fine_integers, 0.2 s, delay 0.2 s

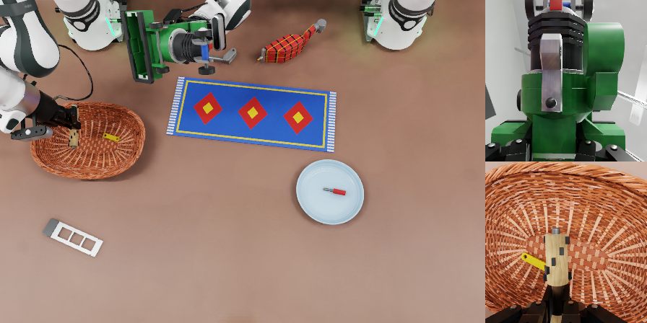R 406 -492 112, -7 20 -98, 12 -97 -21, 13. L 308 -181 356, 72 -33 61, -66 -7 75, 41. Camera 844 27 1039, -33 -2 -94, -2 100 -2
40643,-49168,11196,-29273,-1891,851,1329,30813,-18076,35554,9186,3917,13734,4058

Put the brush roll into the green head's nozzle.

40716,-48771,11732,-29153,-1745,965,0,30815,-18092,35546,9199,3929,13732,92
